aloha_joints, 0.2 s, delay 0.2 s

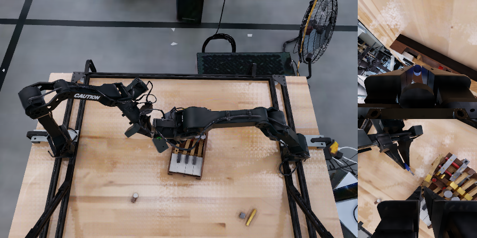R joints 4 128 123 -72 15 59, 20 23 151, 26 23 -94, 54 -84 -5, 5. L joints 32 97 47 -16 53 21, 50 110 87, -55 -63 -55, 81 -24 -54, 11. Camera -321 20 1040, 42 -1 -91, 1 -100 2
[0.564, 1.689, 0.816, -0.285, 0.920, 0.361, 0.14, 0.064, 2.227, 2.147, -1.260, 0.261, 1.023, 0.06]

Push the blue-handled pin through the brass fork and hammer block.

[0.608, 1.864, 1.040, -0.291, 0.984, 0.133, 0.00, -0.015, 2.270, 2.202, -1.392, 0.229, 1.152, 0.00]
